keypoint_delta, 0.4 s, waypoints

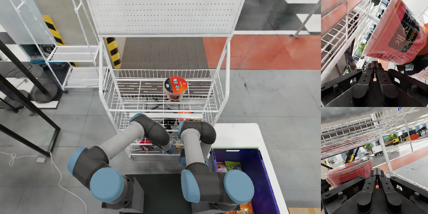R 249 1260 618, 32 -6 94, 90 32 -29, 1. L 119 1263 738, 72 3 69, 31 88 -36, 1. Camera 1817, -1 84 54, 100 1 0

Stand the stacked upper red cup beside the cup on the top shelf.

R502498520507496498499494501 L495498518512492487515500484
